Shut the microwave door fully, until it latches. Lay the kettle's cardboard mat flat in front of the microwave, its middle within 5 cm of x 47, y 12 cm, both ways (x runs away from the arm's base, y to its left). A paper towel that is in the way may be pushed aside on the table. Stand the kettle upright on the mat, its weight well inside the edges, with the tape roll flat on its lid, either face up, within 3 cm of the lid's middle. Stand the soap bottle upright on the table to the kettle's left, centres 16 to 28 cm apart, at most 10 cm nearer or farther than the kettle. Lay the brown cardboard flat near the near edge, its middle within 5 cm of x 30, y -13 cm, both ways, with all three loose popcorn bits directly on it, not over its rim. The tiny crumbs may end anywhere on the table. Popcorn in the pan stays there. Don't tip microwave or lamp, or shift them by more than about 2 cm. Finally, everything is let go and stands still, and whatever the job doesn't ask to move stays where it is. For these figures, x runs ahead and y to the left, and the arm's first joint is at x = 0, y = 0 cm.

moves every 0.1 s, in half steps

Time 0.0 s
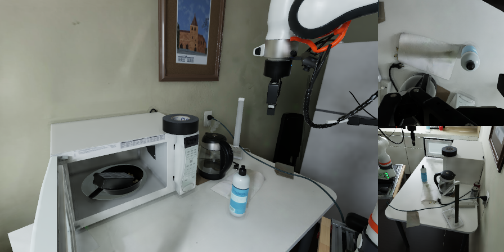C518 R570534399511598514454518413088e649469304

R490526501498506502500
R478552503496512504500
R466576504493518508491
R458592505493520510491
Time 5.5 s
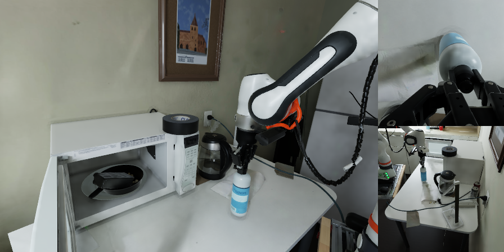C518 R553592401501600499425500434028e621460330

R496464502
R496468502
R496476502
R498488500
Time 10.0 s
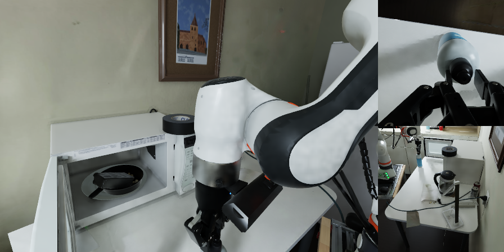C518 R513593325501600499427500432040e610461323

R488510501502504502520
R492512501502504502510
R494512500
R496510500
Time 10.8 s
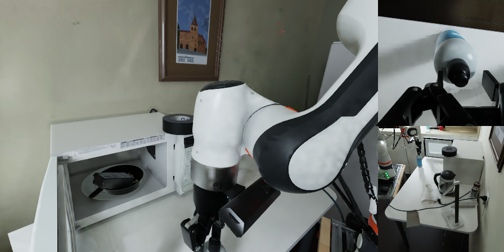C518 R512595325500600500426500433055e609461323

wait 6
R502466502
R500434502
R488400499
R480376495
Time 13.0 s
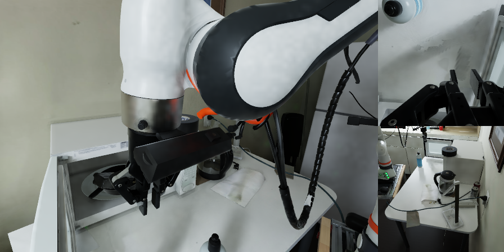C518 R480565320492599509423499436024e599463326

R425482479500504498490
R421482479502504498490
R411478474504504498493
R429484475
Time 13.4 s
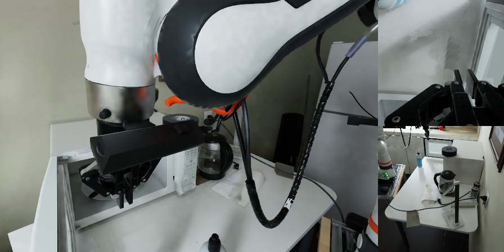C518 R469560319490599511422499438014e591466328

R426486473502502496491
R420486473502504498490
R410482470504504498492
R426488473
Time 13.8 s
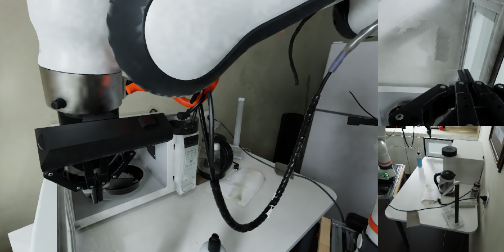C518 R458557316488598514421499439005e582470330

R424494469502502498495
R418498465502504498495
R410496460504504498500
R426500465
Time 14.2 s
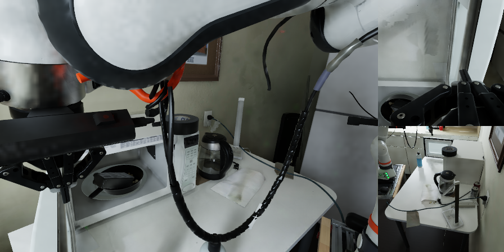C518 R448554312487598516420499440000e572475330

R424506459504504498500
R421510457
R413510448506504500500
R429512455
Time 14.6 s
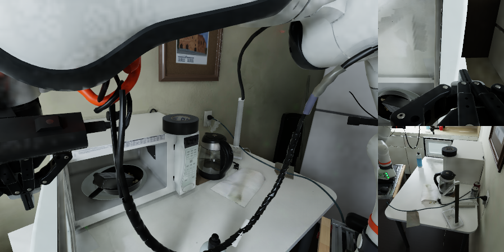C518 R437553307485597518419498442000e563484327

R429526453504502498500
R427538453504504498500
R431540455506504498500
R446564462
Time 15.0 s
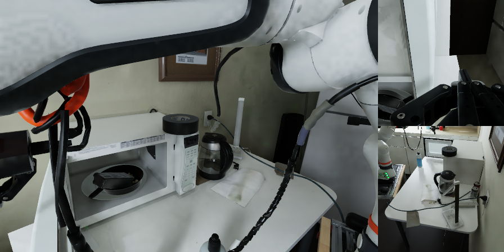C518 R428557302485597521418499443000e554494322

R464586472
R481574483
R498572496
R512568503
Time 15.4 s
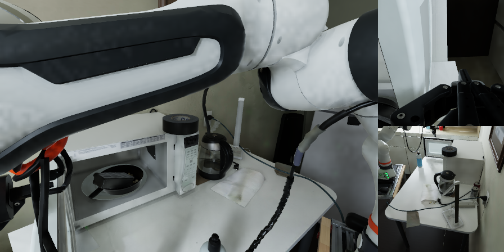C518 R425568300486597521417500444000e550500320

R535554514
R558542526
R582522539
R599506548
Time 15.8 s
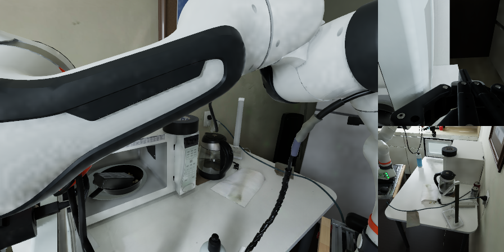C518 R428574303485597521417499444000e552496323

R615498551
R625498552
R617504544
R619508548
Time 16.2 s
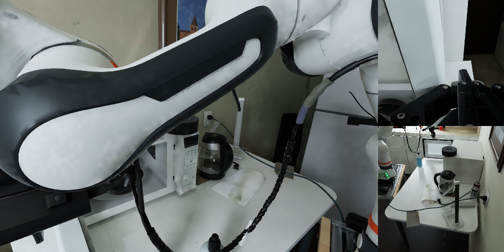C518 R438573311484596523417500444000e561485327

R617510550
R606510541
R605510547
R605510553496496498500
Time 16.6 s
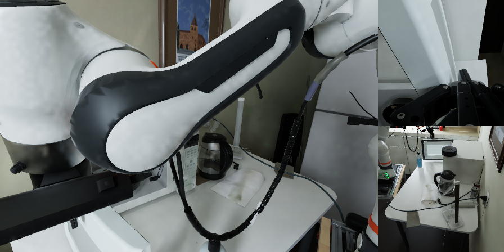C518 R448573319484596524416500445000e570477330

R593510546494496498500
R593510554496494496500
R592510562496494496500
R583508555496494496500
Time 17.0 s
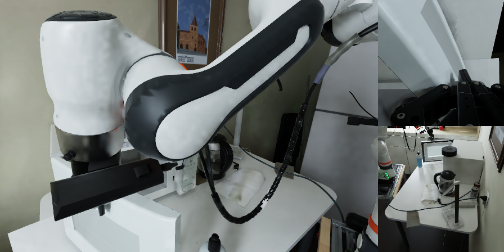C518 R457573328484596523417500445000e578472331

R580506563496496496500
R578504569496496498500
R568502561496496498500
R566502568496496498500
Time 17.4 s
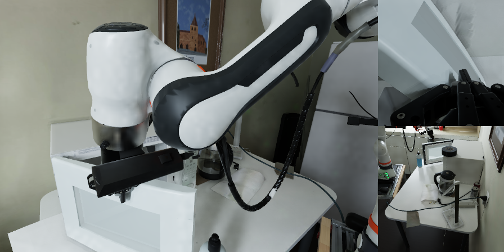C518 R464574338485596523416500445000e584469332

R563502574496494498500
R556502564496494500500
R552502571
R551502575
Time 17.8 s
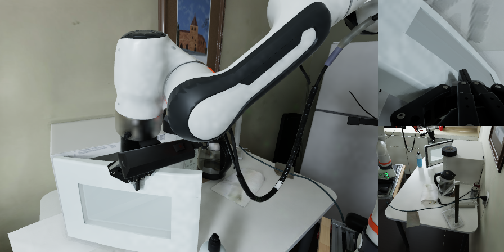C518 R468574349485596523417500445000e589467333

R544500563
R540500571
R535500576
R532502564
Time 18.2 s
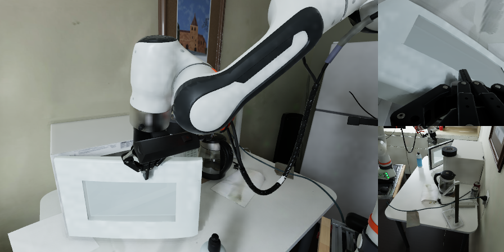C518 R472573361485596523417500445000e591466335

R527502572
R523502576
R518502565
R511502571
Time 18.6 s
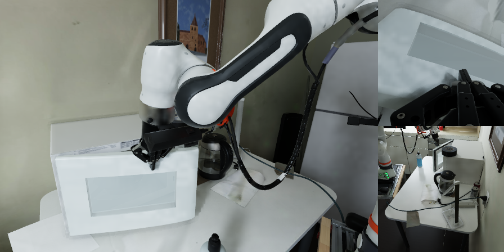C518 R474573373485596523417501445000e591466337

R501502576
R496502564496496500500
R484504565496496500500
R476508565494496500500
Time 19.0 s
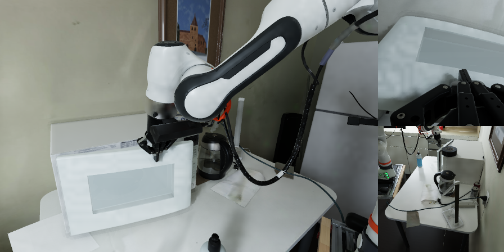C518 R474572384485596524416501445000e591467340

R472510558494494500500
R472512554494494500500
R473512548494494498500
R473510542494496498500
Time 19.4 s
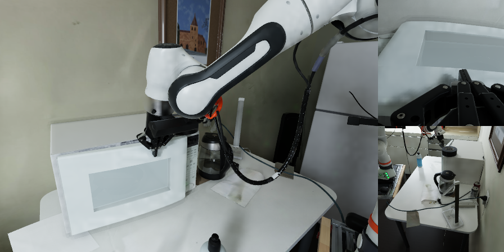C518 R471573392485596524417500445000e588469343

R473510538494496498500
R475508541494496498500
R478506537496496500500
R475506546
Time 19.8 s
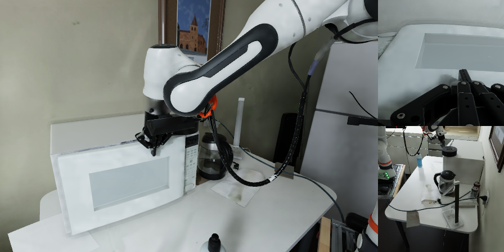C518 R470573394486597522416501445000e586470345

R473506552
R470504556
R470504554
R470504556
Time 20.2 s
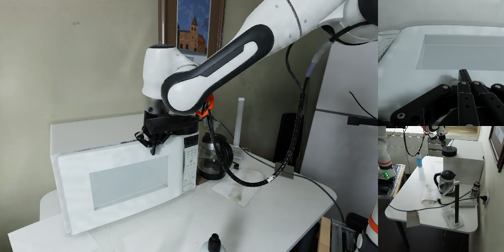C518 R469573396486597522416500445000e585471346

R470504554
R470504554
R473504552
R470504556502494502500
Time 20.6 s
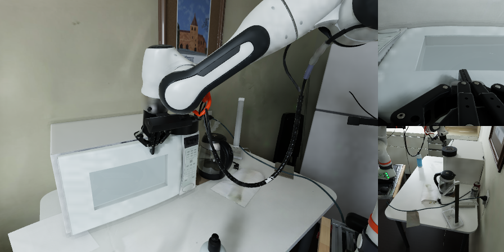C518 R469573397487597521416501445000e584471346

R470504556502494502500
R470504556502494504500
R470504556502494504500
R470504556502496504500
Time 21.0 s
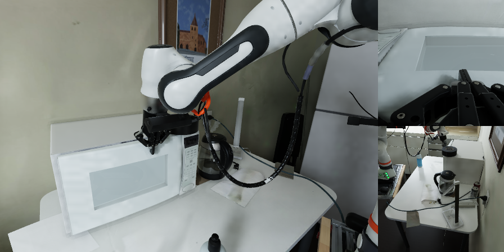C518 R469573397488597520417501445000e584472347

R470504556502496504500
R470504556502496504500
R470504556504496506500
R470504556504494506500
R470504556504494506500
R486502531504494506500
R502502506504494506500
R504502504504494506500
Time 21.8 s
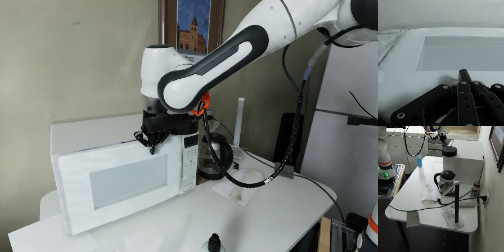C518 R468574397488597520417501445000e584472346

R523502481504496506500
R543498459504496504500
R555496447
R581496449502498500514
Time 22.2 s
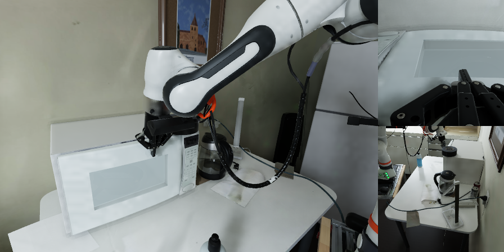C518 R471574394486597521417500444001e586470345

R601496458500500500505
R608498471
R613500495498502500504
R615502513496502500508
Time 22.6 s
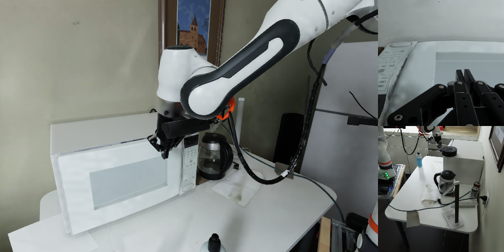C518 R482574391487597522417501444011e594466340

R614504527496500502505
R591504520
R589504522496498502507
R589504520494498502508
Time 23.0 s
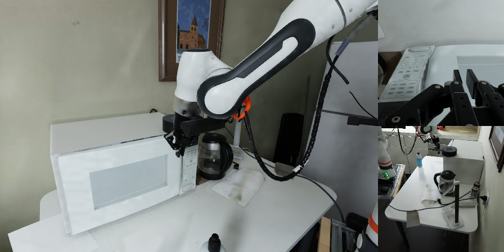C518 R494575397488597521416501446017e601463338

R597504526494498502506
R579502519
R581502525496496502508
R580504529496496502508
